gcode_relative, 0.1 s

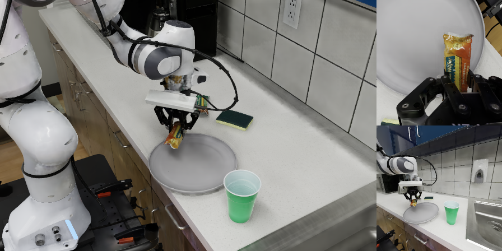R 386 88 69, -6 -3 -100, -73 69 2, 33. Camera -30 -799 818, 37 72 -59, 89 -46 -1

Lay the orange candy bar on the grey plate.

G91 G1 X-5.0 Y-9.8 Z-13.2 A0.1 B0.0 C1.6 S0.0
